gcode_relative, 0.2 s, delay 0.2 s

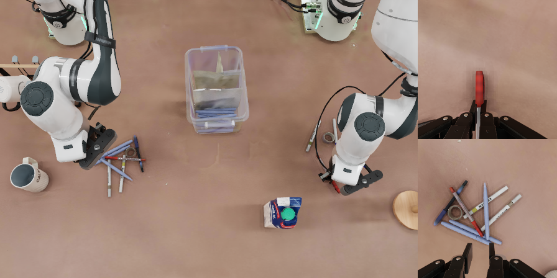R 557 -320 147, 0 -1 -100, 82 -58 0, 26. L 622 430 23, 14 6 -99, 42 -91 0, 8. Camera 860 38 1059, -35 -1 -94, 1 100 -2

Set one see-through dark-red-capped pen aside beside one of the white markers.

T1 G91 G1 X0.3 Y-0.8 Z0.1 A-0.2 B0.0 C0.0 S26.3
T2 G91 G1 X-0.1 Y-0.4 Z0.0 A0.0 B0.0 C0.0 S26.2
